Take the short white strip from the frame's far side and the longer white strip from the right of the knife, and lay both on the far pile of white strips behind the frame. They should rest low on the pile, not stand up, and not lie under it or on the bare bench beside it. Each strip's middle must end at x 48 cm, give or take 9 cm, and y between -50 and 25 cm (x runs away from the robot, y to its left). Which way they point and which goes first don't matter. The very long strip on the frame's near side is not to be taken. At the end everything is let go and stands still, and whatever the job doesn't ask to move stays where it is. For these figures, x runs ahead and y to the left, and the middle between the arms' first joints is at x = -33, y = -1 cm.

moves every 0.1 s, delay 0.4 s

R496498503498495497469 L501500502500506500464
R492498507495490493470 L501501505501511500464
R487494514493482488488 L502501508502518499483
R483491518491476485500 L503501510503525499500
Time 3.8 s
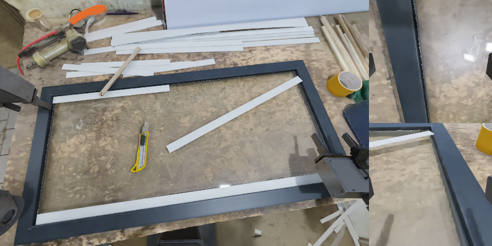C570 R608610284501538593600497501080e619584134 L396605301503600505600496505080e390584241

R483488521491473481500 L501501512503527500500e472491502
R483487523491472480500e562495580 L501502512503527500500e471489503
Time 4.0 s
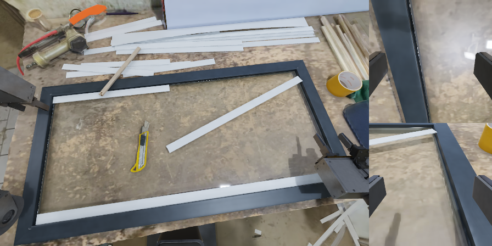C570 R607611285498540591600494505058e623584136 L397605301504600505600496499055e389584241

R484486525490472481500 L500502512503528500500
R484485526491473482500 L501501512503528499500
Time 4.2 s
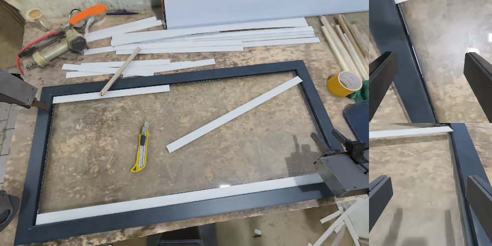C570 R603610287488547587597487520052e635584144 L398605302507600505598494482047e386583241

R484485528492473481500 L501501512503528499500
R482486528491473482500 L502501512503528500500
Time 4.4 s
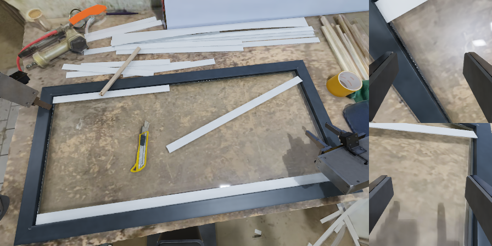C570 R598609290477556580588477541051e649583158 L400606305509599506592494462046e381582242

R480487529491474483500 L502501512503528500500
R477489530491474483500 L502501513503528499500
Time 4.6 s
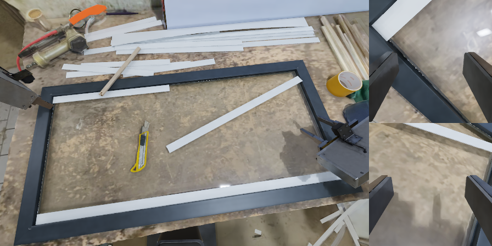C570 R594608292471564571577472557051e656583172 L401606306510599506584494447046e377580242

R475492529490473483500 L501501513503527499500
R474494529490473483500 L502501513503527500500
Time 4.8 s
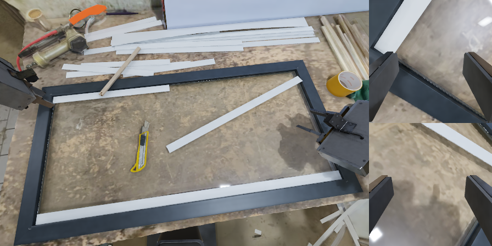C570 R590607296467576556554466577051e659582195 L402607309513599505567495426046e373577243

R473497528490473483500 L501512510502520500500
R472498528490473483500 L499522507502512500500
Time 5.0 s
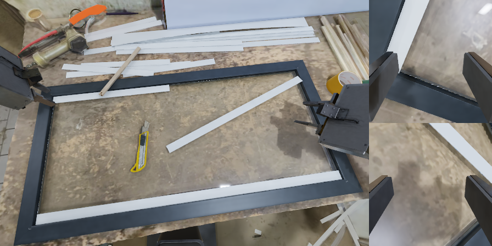C570 R587606301469584544533467588051e655581214 L403607311515599504548496413046e370574245

R472499527489473483500 L498523503501505500500
R473500526489474483500e440471554 L498519501
